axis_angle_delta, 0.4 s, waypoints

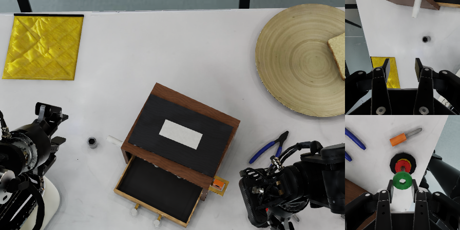R 270 -192 80, -3 14 -99, -97 -23 0, 34. L 422 215 200, 52 -25 -82, -80 20 -57, 45. Camera 101 5 1175, 33 -1 -94, -3 -100 0

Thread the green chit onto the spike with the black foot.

right position: -0.1 0.0 -1.0; rotation: -0.43 0.75 0.50 0.2; gripper: 0.0
left position: 0.0 0.0 0.0; rotation: -0.39 0.92 0.10 0.1; gripper: 4.6
